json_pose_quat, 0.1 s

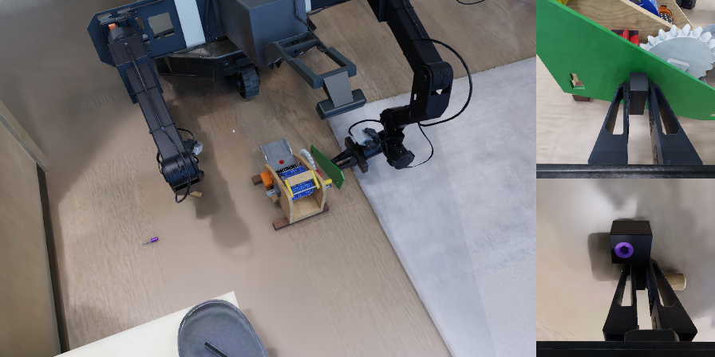R 120 -296 22, -8 10 -99, 65 76 2, 10. L 269 102 99, 0 -98 -21, -100 0 1, 14. Camera 806 -337 1129, -47 20 -86, 39 92 0
{"right": {"position": [0.120, -0.296, 0.022], "rotation": [0.057, -0.343, -0.937, -0.032], "gripper": 0.010}, "left": {"position": [0.269, 0.102, 0.099], "rotation": [0.448, 0.553, -0.548, 0.440], "gripper": 0.014}}

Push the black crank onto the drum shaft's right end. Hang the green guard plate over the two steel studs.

{"right": {"gripper": 0.000}, "left": {"position": [0.268, 0.100, 0.104], "rotation": [0.457, 0.540, -0.540, 0.455], "gripper": 0.000}}
